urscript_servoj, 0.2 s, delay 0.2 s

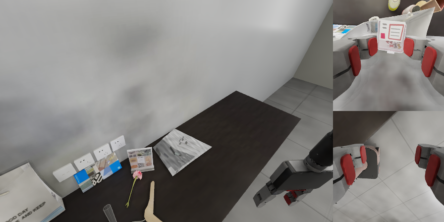R joints -63 67 -124 125 42 -127 -128, 344 -420 268, 3 0 -100, 2 -100 0, 106. L joints -140 -31 110 -90 -65 119 126, 342 670 409, 5 2 -100, -65 76 -2, 48. Torso joints 240. Base. Camera 73 0 936, 79 0 -62, 0 -100 0
servoj([-1.0929, 1.1726, -2.1673, 2.1782, 0.7380, -2.2195, -2.2356]) # right
rq_move(0) # right
servoj([-2.4364, -0.5355, 1.9210, -1.5741, -1.1361, 2.0804, 2.2050]) # left
rq_move(140) # left
set_torso([0.240])
set_base([0.000, 0.000, 0.0000])

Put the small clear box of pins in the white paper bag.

servoj([-2.4135, -0.5173, 1.9238, -1.5763, -1.1354, 2.0685, 2.2256]) # left
rq_move(142) # left
set_base([0.000, 0.000, 0.0040])
